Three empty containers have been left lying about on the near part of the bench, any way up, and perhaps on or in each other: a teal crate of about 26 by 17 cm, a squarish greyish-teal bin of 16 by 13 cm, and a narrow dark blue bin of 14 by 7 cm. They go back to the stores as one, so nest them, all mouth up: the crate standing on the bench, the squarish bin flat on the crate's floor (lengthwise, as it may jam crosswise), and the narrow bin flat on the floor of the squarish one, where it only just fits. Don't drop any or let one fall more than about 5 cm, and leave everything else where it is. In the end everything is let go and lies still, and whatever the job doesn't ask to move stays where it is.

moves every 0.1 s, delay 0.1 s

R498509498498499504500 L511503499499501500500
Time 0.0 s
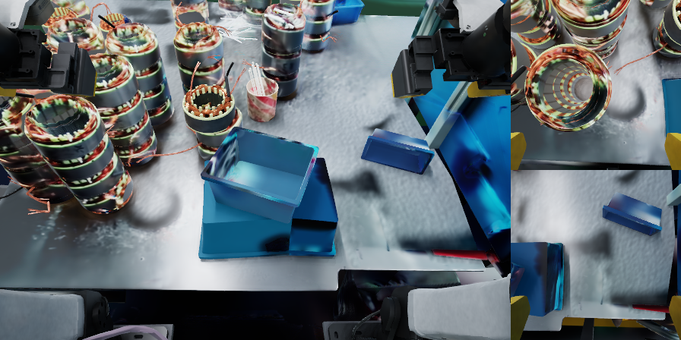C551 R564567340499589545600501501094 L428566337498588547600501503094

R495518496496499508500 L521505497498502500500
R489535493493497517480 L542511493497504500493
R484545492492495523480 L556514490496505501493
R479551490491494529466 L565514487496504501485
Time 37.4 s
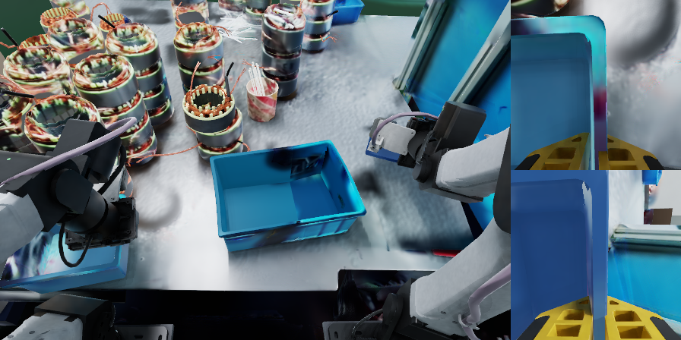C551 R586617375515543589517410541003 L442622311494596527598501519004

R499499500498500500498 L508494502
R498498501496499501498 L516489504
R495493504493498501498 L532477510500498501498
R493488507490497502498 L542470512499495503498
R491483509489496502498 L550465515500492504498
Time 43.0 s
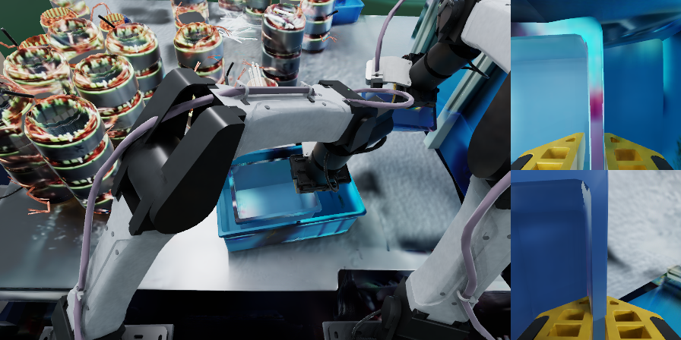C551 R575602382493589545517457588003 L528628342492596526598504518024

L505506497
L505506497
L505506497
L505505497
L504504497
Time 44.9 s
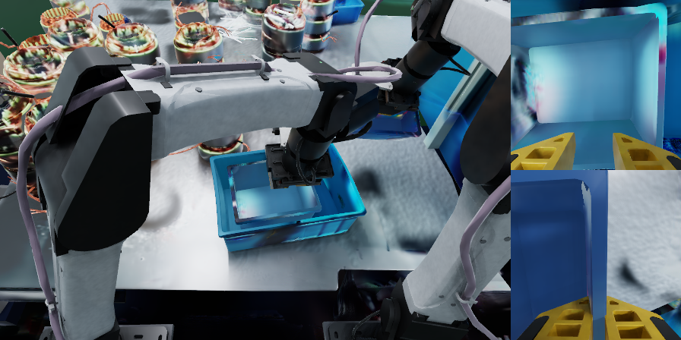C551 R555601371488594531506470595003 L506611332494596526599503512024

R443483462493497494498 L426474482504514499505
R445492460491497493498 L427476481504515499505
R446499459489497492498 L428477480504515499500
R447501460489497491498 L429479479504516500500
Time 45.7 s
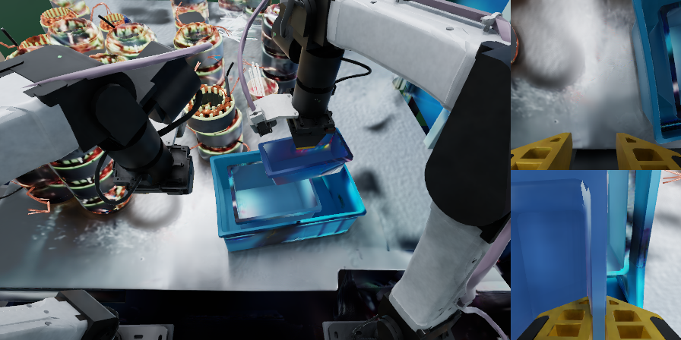C551 R516605344498600500482499598003 L460598320502594534600499497028

R480499491499502496498 L475496486500516502500
R492494499502503498498 L490500489500513502500
R500491505503504499498 L499502492499509501500
R501491506503503499498 L498501493500505500500
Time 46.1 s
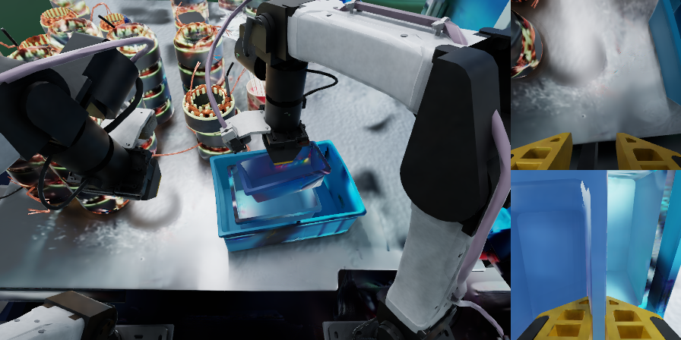C551 R511607341500600497481503598003 L455597319504594533599501486028

R501491505503502499498 L497500494500503500500
R501492505503502499498 L497500494
R501494504 L498500495
R501496503 L499500497
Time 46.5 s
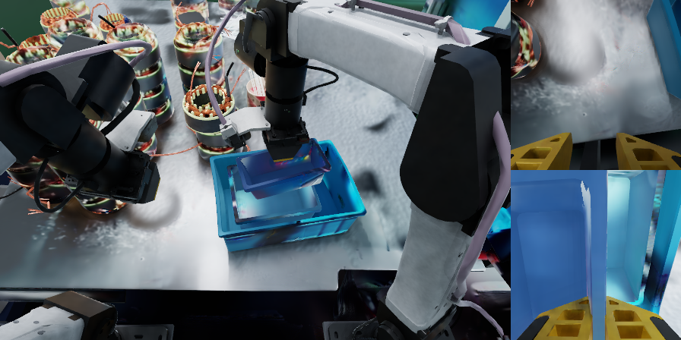C551 R511605342501600499483501598003 L454597317505594534599501484028

R501498501
hold
hold
hold
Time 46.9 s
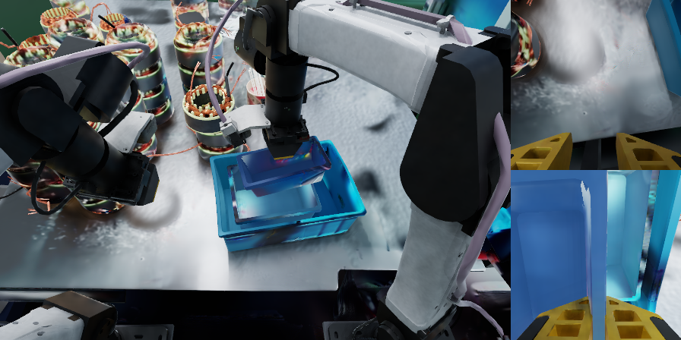C551 R511604342501600500483501599003 L454597317505594533599501484028

R499504500
R498509499
R498518498
R498528497
R500531493497500498498
R502529493497500498498
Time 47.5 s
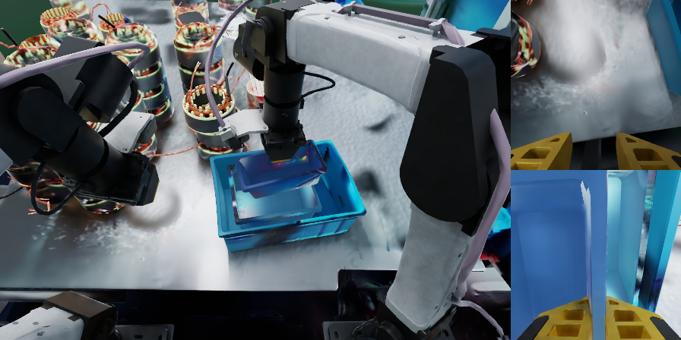C551 R510610343500600501484499599003 L454597317505594533599501484028

R501521493497500498498
R500515493497500498498
R496511493
R492511493
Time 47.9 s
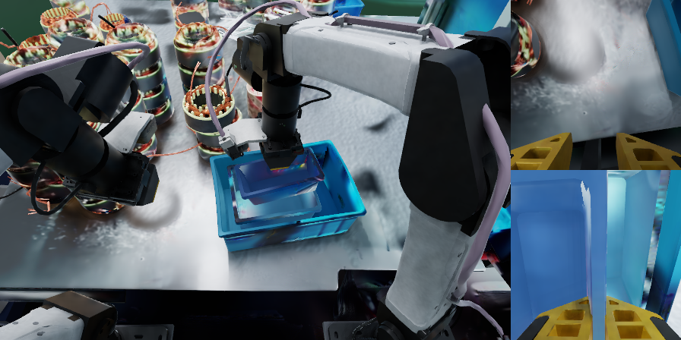C551 R510612343501600500484500599003 L454597317505594533599501484028

R490510493
R490509494
R493508497
R496509499
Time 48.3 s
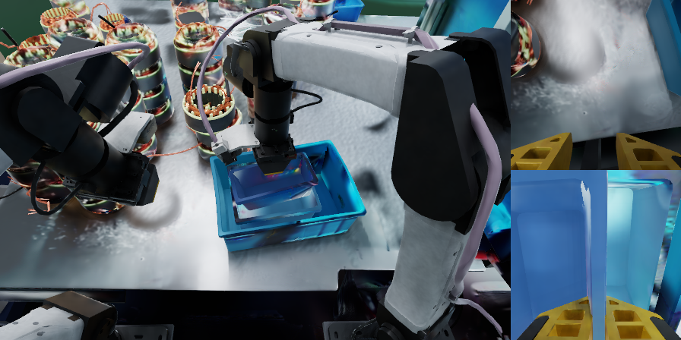C551 R507614341502600499484502599003 L454597317505594533599501484028

R499513500
R501518499
R503522496498499502498
R505523494496499503498
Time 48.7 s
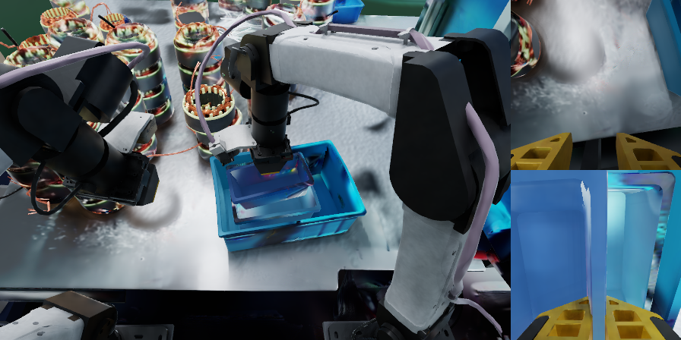C551 R506617343501600502484499599003 L454597317505594533599501484028

R504520493495499505498
R503516493495499508498
R503516493495499509498
R503515492495498510498
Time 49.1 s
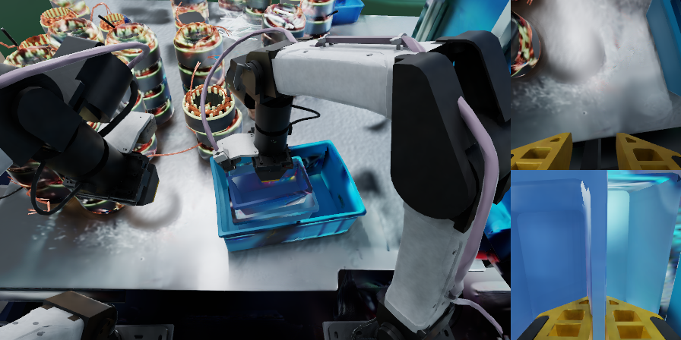C551 R506623342496600499485500599003 L454597317505594533599501484029

R502515492496498510498
R502514493497497510498
R502516492497497508498
R502518493498498507498
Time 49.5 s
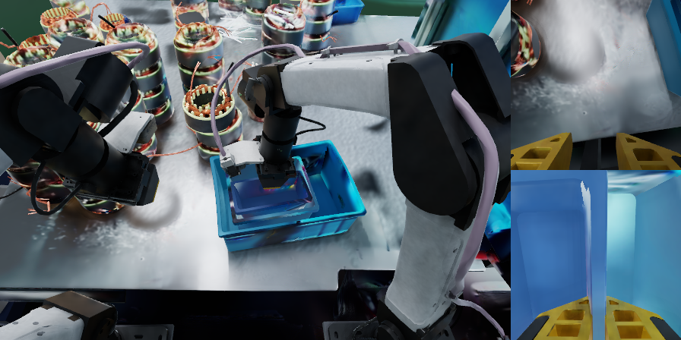C551 R507628342489599497485501599003 L454597317505594533599501484029

R502517493498498505498
R503515492497498503498
R503510492497498503498
R503508493497498502498
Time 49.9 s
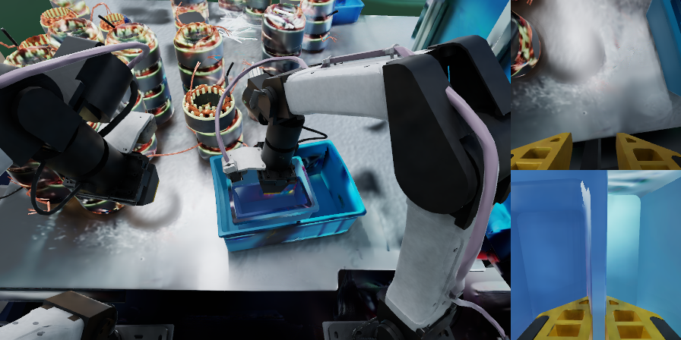C551 R507632342486599498484500599003 L454597317505594533599501484029

R503507493497499502498
R503507493498499502498
R503507493498499502498
R503506493497499502498
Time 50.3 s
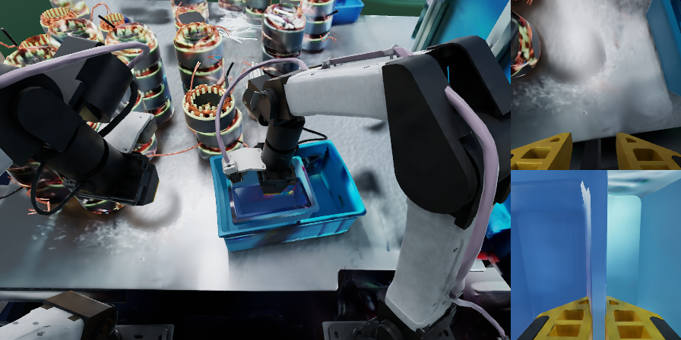C551 R507633342486599497484501599003 L454597317505594533599501484029

R502502495
R500501497
R500500498
hold
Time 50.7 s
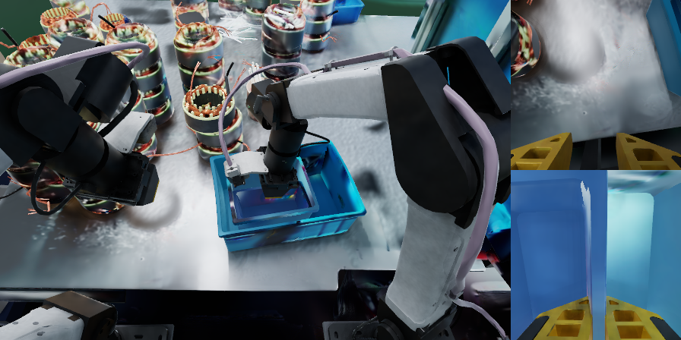C551 R507634341484599495484502599003 L454597317505594533599501484029

hold
hold
hold
R501499500501500499516
R501499500501500499516
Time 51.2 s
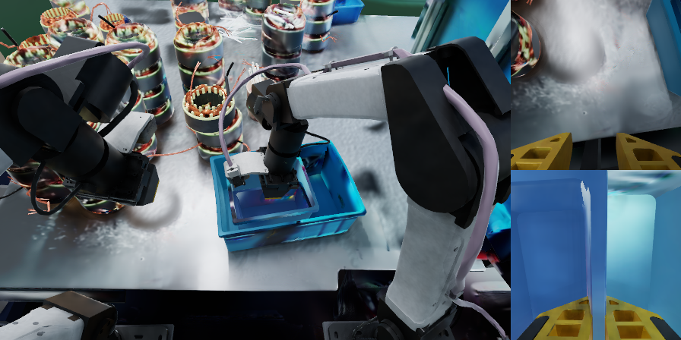C551 R507634340484599494483503599007 L454597317505594533599501484029

R501499500501500499511
R500498502
R500498502
R500498502
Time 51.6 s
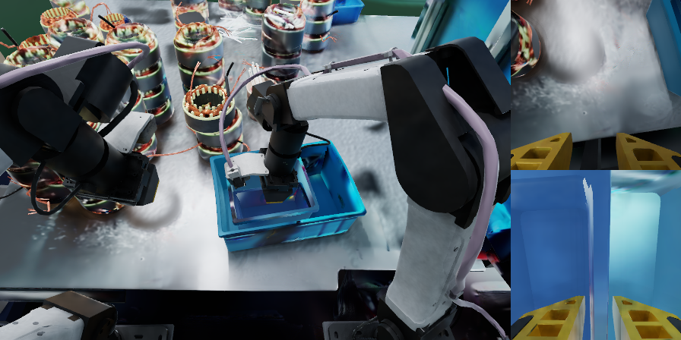C551 R507634340485599494483503599017 L454597317505594533599501484029

R499498502
R499498501
R499490501
R499482501
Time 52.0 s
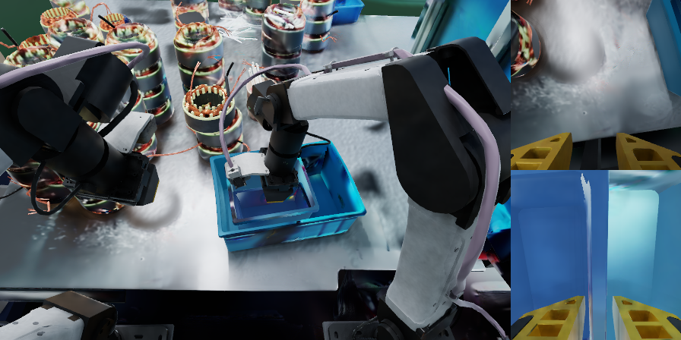C551 R508634340485599495484502599017 L454597317505594533599501484029

R498464503
R496449507503500502500
R497438506509500506509
R499435502513500510509
